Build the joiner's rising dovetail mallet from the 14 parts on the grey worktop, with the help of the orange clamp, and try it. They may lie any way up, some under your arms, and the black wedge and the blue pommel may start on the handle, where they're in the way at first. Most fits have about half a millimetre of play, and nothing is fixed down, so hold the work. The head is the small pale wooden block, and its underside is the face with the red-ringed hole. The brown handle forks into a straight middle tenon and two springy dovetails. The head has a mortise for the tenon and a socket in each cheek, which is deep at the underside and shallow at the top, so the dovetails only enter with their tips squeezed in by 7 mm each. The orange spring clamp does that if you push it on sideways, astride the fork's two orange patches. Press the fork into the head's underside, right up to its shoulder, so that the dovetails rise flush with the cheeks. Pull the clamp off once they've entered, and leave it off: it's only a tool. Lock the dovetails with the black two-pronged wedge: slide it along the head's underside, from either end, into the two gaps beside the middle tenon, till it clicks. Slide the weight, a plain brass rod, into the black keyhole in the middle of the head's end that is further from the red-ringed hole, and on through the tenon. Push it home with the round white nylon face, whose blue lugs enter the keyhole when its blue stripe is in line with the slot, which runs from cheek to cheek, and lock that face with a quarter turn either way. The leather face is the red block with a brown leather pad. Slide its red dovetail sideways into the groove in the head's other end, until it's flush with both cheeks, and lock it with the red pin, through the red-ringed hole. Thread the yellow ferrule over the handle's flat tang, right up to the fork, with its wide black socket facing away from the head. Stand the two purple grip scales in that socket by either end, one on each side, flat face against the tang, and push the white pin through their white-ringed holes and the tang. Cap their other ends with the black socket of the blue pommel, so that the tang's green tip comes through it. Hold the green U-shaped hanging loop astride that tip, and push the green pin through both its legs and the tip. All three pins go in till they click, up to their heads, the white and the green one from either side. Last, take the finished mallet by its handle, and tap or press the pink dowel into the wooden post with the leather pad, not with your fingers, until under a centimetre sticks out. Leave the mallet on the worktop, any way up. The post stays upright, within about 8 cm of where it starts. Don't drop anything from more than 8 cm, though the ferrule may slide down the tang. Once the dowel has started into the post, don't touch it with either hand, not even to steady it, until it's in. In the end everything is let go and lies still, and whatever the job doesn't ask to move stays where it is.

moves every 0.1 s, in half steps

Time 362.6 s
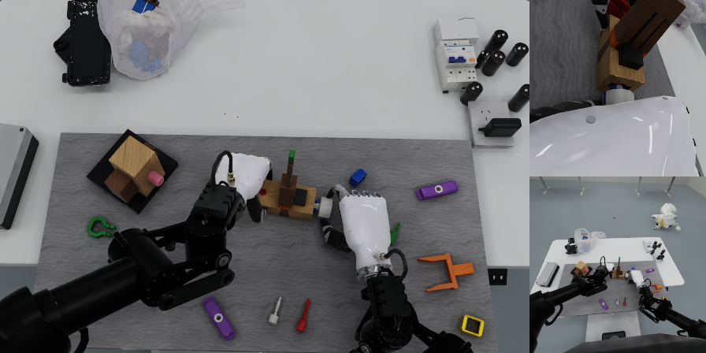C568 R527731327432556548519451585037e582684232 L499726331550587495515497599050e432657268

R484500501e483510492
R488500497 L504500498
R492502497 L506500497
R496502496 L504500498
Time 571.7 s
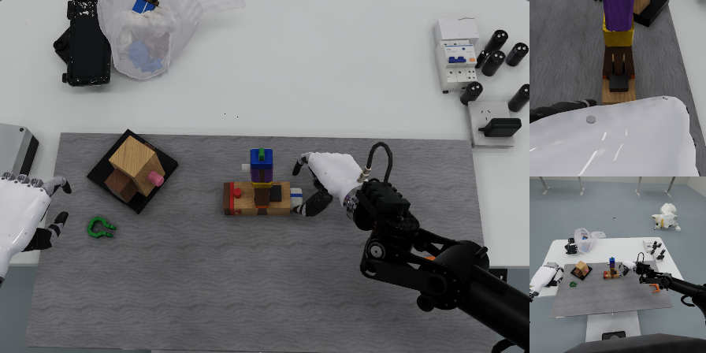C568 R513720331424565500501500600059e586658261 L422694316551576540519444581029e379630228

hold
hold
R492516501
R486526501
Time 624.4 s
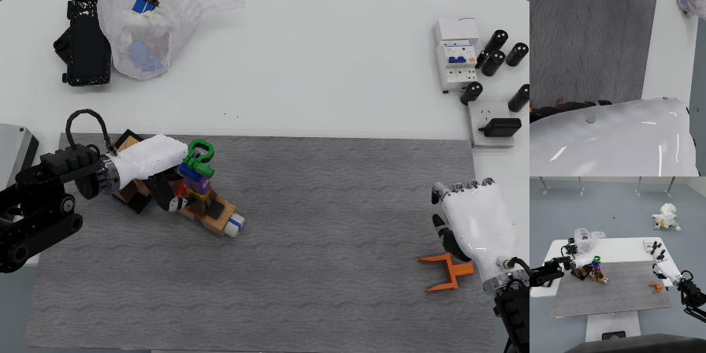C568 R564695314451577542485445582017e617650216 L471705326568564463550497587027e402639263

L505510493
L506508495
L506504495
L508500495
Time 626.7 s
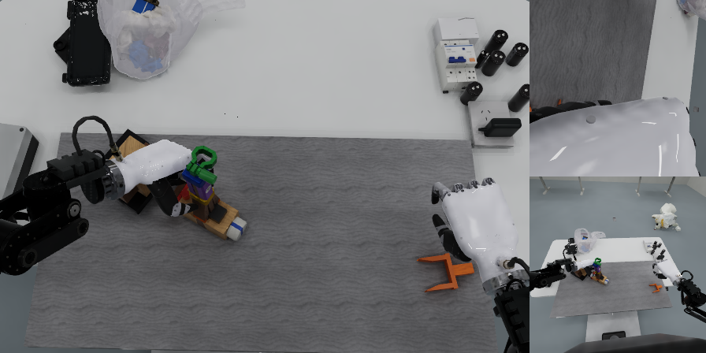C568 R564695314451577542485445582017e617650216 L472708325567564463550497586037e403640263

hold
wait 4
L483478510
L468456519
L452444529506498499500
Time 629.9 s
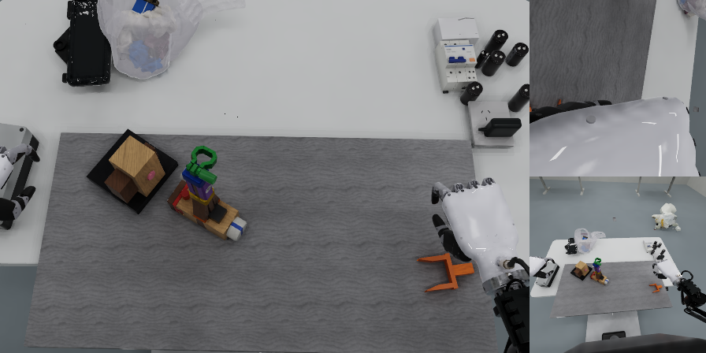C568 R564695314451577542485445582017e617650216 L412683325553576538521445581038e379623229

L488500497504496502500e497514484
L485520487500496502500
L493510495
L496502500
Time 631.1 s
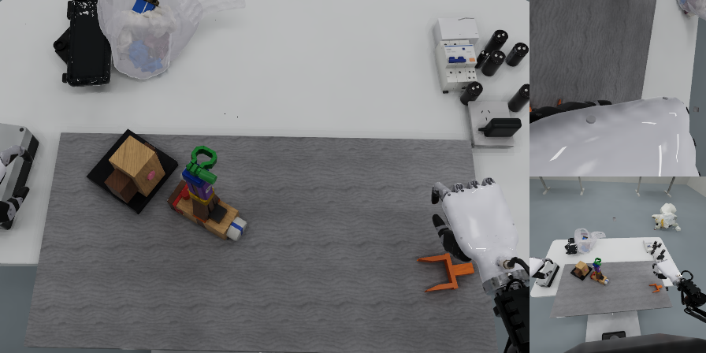C568 R564695314451577542485445582017e617650216 L410684324551576540520444580038e379625227

hold
hold
hold
hold
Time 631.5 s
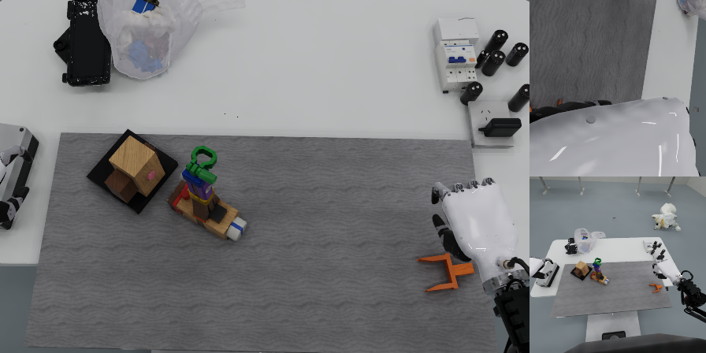C568 R564695314451577542485445582017e617650216 L410684324551576540520444580038e379625227

done
